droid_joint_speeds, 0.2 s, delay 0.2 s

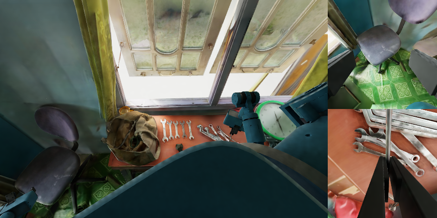R joints 108 -86 117 94 -5 -112 32, 240 -638 69, -1 0 -100, 87 49 0, 5. L joints -80 -89 105 -100 19 46 -23, 531 429 68, 73 3 -68, 3 -100 -2, 72. Torso joints 403. Base. Head -33 50. Camera 53 -34 874, 54 -34 -77, -54 -84 0

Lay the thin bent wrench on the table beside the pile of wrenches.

[-0.03, 0.42, -0.42, -0.31, 0.57, 0.24, -1.31, 1.00, 0.00, 0.00, 0.00, 0.00, 0.00, 0.00, 0.00, 0.00, 0.000, 0.000, 0.000, 0.00, 0.00, 0.00]
